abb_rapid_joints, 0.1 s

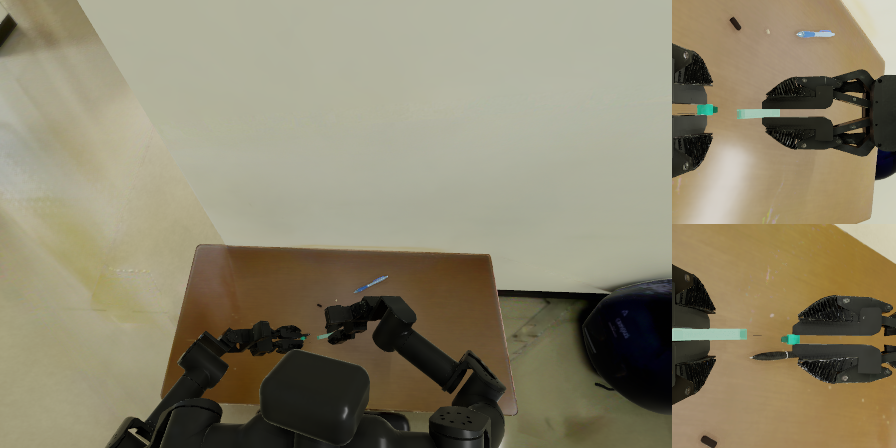R joints -28 -30 56 -100 13 29 65, 332 11 59, -15 54 -83, 96 26 0, 10. L joints 12 42 -18 -105 5 7 -50, 310 114 67, 20 -79 -58, -97 -24 0, 9. Camera 36 -37 1328, 49 3 -87, 4 -100 -1
T_ROB_R: MoveAbsJ [-27.9,-30.0,56.2,-100.4,13.4,29.2,64.9], vmax, fine, tool0;
T_ROB_R: g_MoveTo 9.8;
T_ROB_L: MoveAbsJ [11.9,41.9,-18.3,-105.1,5.2,7.4,-49.6], vmax, fine, tool0;
T_ROB_L: g_MoveTo 9.1;

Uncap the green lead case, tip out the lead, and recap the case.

T_ROB_R: MoveAbsJ [-25.9,-32.1,52.3,-97.9,8.9,22.4,64.0], vmax, fine, tool0;
T_ROB_R: g_MoveTo 0.0;
T_ROB_L: MoveAbsJ [10.5,40.3,-20.1,-105.4,4.0,9.1,-49.0], vmax, fine, tool0;
T_ROB_L: g_MoveTo 0.0;
